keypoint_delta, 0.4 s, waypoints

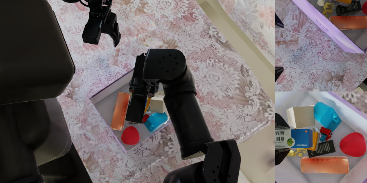R 23 802 284, 5 99 11, -97 2 23, 32. L -118 774 470, -4 98 -17, -98 0 21, 70. Camera 955, 0 94 34, 100 0 0

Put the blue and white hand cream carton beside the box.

R573447432475501502539500496 L500500500496500501504500499
